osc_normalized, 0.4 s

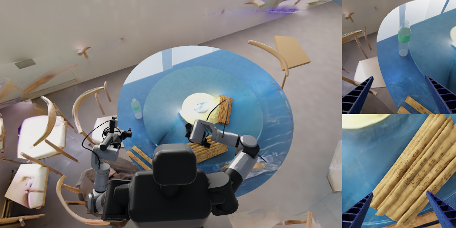R 367 -202 90, 20 -14 -97, -54 -84 1, 103. L 440 285 230, 82 -11 -56, -14 -99 0, 103. Camera -129 -11 1348, 50 -2 -86, -5 -100 -1

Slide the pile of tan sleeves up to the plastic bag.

[-0.081, 0.103, -0.001, 0.010, 0.009, -0.158, -1.00, 0.000, 0.000, 0.000, 0.000, 0.000, 0.000, -1.00]
